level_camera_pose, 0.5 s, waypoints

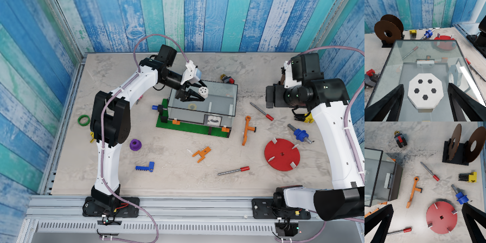R 314 676 470, 2 85 53, 100 -1 -2, 91. L 62 758 557, 90 39 -18, -18 -3 -98, 56. Camera 949, -1 87 49, 100 2 0
R578669367502585553600499498091 L515689389590539482482497402056

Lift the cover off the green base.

L516689389591538482481498402032
